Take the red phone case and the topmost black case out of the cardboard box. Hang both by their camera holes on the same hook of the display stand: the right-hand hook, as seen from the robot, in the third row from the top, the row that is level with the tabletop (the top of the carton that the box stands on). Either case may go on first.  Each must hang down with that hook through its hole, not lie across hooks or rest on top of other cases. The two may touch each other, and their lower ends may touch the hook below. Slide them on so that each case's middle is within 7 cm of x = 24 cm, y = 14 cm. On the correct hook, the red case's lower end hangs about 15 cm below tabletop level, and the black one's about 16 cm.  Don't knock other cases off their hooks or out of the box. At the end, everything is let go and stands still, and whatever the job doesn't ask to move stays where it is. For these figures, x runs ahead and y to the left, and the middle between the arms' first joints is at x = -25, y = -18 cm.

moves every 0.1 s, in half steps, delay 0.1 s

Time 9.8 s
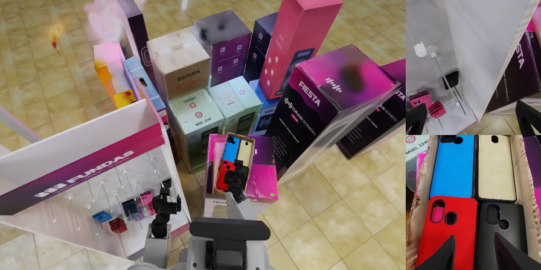C560 R541796363514568571597503478039e560795226 L457797333507562578600498493089e451780183

R490508505e462498497
R486506503
R488508499e494500502 Le500500500
R490508503498502498500
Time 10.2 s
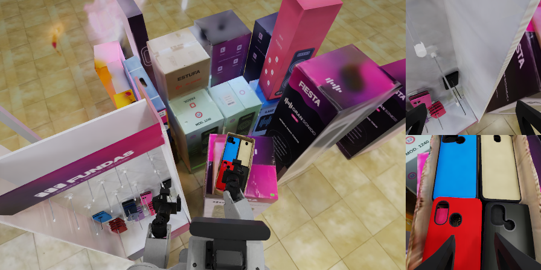C560 R540796364515568571597503476039e555795226 L457797333507562578600498493089e451780183

R492508505
R488506505
R490502503
R496500502
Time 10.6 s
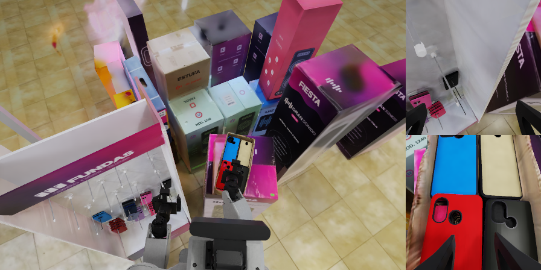C560 R539798364517569570597502475039e554795226 L457797333507562578600498493089e451780183

R496502502
R496502502
R496502502
R496502502
R496502502
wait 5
R503512516500504500500
R506522530498506500500
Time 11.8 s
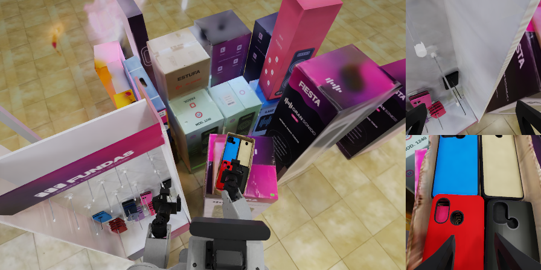C560 R539798365517569570597502475039e554795227 L457797333507562578600498493089e451780183

R504518526
R506512522
R507516519500504502500e481498511
R507518519e477496510
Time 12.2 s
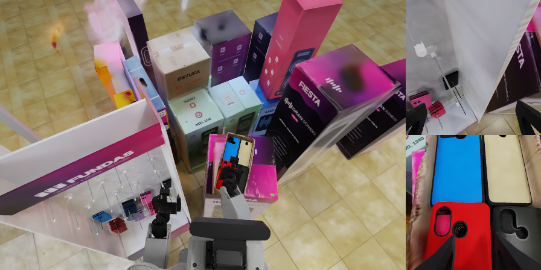C560 R539802370518570570596502473039e552795231 L457797333507562578600498493089e451780183

R503514512
R499508508
R505510508
R505514508498502500500
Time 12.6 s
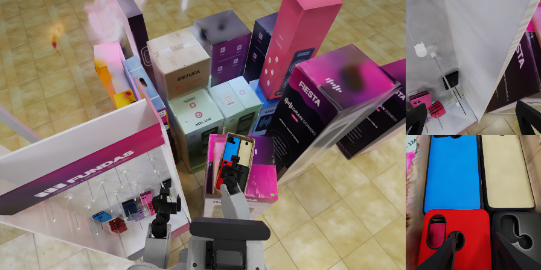C560 R540804372519570569596502471039e550794232 L457797333507562578600498493089e451780183

R505514510
R505512508
R504508506
R506506504
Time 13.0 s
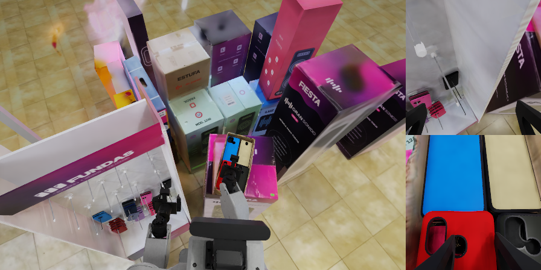C560 R540807373519571568596502471039e550794233 L457797333507562578600498493089e451780183

R504504502500500500491
R504504500500500500491
R504504500500500500482
R502504500500500500483
